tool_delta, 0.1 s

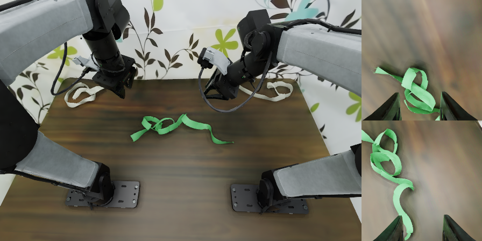R 73 404 353, -62 77 16, 33 7 94, 37. L -174 400 354, -1 100 6, 41 -6 91, 36. Camera 551, -1 85 53, 100 2 0

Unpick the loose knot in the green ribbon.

R516478556523508466490 L474502535506488462490
